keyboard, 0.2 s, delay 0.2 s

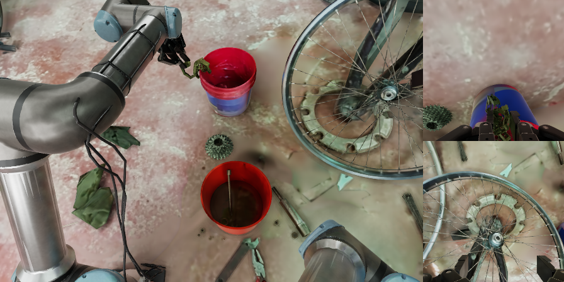R 399 450 360, 3 88 48, -100 1 5, 88. L -151 702 717, 48 87 -12, 38 -9 92, 25. Camera 882, -7 87 49, 100 8 0

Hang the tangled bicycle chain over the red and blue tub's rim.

L> f6 x25
